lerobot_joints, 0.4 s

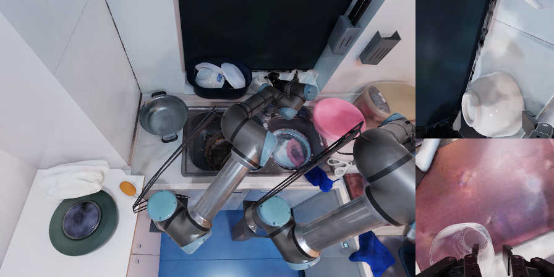R joints -147 -118 -88 -62 85 -38, 222 -855 55, -6 -7 -100, 34 94 -9, 36. L joints -129 -152 -51 -45 143 -153, 744 -281 53, 67 48 -56, -46 -32 -83, 82. Camera -168 42 1004, 48 1 -87, 4 -100 1
{"right_j1.pos": -147.2, "right_j2.pos": -118.4, "right_j3.pos": -88.1, "right_j4.pos": -61.9, "right_j5.pos": 84.8, "right_j6.pos": -37.5, "right_grip.pos": 41, "left_j1.pos": -128.6, "left_j2.pos": -152.1, "left_j3.pos": -50.5, "left_j4.pos": -45.4, "left_j5.pos": 142.9, "left_j6.pos": -153.0, "left_grip.pos": 93}

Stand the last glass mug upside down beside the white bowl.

{"right_j1.pos": -147.2, "right_j2.pos": -118.8, "right_j3.pos": -88.3, "right_j4.pos": -61.5, "right_j5.pos": 84.7, "right_j6.pos": -37.5, "right_grip.pos": 41, "left_j1.pos": -129.4, "left_j2.pos": -151.4, "left_j3.pos": -51.4, "left_j4.pos": -46.3, "left_j5.pos": 143.2, "left_j6.pos": -154.4, "left_grip.pos": 92}
